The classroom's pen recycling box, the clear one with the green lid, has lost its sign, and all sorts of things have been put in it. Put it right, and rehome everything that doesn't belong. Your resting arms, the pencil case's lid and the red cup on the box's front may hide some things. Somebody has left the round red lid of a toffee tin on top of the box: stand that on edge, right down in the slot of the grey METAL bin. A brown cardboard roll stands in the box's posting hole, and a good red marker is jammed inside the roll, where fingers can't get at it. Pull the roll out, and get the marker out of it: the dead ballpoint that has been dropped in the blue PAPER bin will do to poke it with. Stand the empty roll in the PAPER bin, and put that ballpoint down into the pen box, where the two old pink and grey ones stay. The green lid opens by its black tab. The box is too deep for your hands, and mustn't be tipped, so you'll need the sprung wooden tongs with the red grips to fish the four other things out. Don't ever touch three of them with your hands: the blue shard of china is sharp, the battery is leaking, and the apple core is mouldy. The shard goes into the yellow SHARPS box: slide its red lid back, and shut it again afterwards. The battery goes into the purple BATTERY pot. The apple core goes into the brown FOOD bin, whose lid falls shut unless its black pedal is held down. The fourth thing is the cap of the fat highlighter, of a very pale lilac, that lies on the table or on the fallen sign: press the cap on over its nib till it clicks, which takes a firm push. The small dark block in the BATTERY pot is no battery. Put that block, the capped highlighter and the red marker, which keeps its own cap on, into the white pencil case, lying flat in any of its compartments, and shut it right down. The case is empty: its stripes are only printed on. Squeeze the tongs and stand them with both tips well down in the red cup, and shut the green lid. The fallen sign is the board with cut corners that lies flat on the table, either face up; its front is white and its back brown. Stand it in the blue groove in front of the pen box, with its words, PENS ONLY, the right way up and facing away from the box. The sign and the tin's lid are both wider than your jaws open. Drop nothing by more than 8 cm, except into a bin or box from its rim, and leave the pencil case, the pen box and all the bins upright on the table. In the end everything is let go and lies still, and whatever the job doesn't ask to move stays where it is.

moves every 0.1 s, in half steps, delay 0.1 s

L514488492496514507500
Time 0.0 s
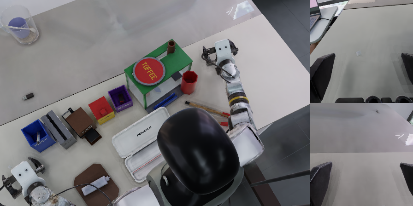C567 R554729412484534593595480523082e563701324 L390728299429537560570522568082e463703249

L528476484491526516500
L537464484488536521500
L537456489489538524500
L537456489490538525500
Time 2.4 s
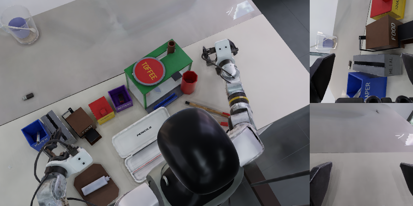C567 R554729412484534593595480523082e563701324 L438704315504547588542580456082e457687234

L543496546489522515500
L537494540490518513500
L537498540489518512500
L543496546489522515500
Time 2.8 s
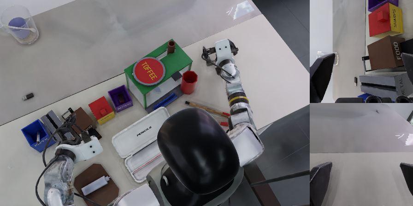C567 R554729412484534593595480523082e563701324 L446703323512552584527580447082e452686240

L535496539490518513500
L539500536489518512500
L544498544488522514500
L535496539490518513500
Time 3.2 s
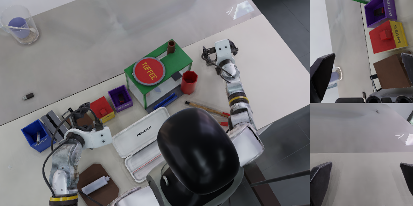C567 R554729412484534593595480523082e563701324 L455701331520558579512579440082e447685249

L536502537489518512500
L540502542486520513500
L535496539491518511500
L536502537489518512500
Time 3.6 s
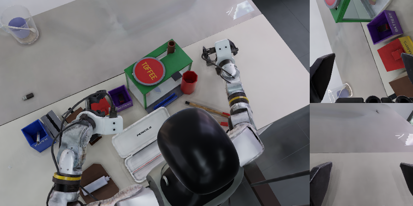C567 R554729412484534593595480523082e563701324 L464699338527564572495576435082e444684261

L542498543488520514500
L537492540490518513500
L534498538489518512500
L535496539490518513500
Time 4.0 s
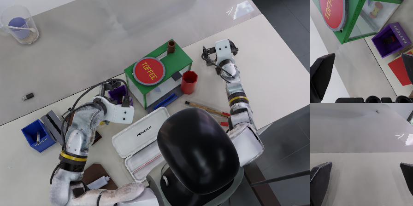C567 R554729412484534593595480523082e563701324 L473699345531571563478570432082e445682275

L539490541493520512500
L518496524493510508500
L513494521495508504500
L516490523497508505500
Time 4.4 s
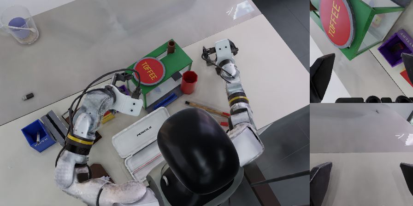C567 R554729412484534593595480523082e563701324 L478699349533576556468565431082e447680283

L520486525499510506500
L515488522500506504500
L510488519501504503500
L511486518501504503500
